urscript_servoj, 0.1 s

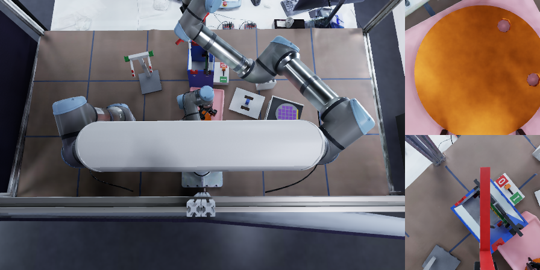R joints 58 3 61 -126 126 84, 648 33 535, -1 0 -100, -68 -73 1, 14. L joints -21 -142 -92 -79 -104 140, 337 -32 107, 0 0 -100, 56 83 0, 74. Camera -141 -15 1607, 21 1 -98, -1 -100 -1
servoj([1.0137, 0.0469, 1.0634, -2.2069, 2.1934, 1.4624]) # right
rq_move(215) # right
servoj([-0.3622, -2.4843, -1.6079, -1.3873, -1.8151, 2.4349]) # left
rq_move(40) # left

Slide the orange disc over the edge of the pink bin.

rq_move(255) # right
servoj([-0.3586, -2.4800, -1.6184, -1.3794, -1.8192, 2.4678]) # left
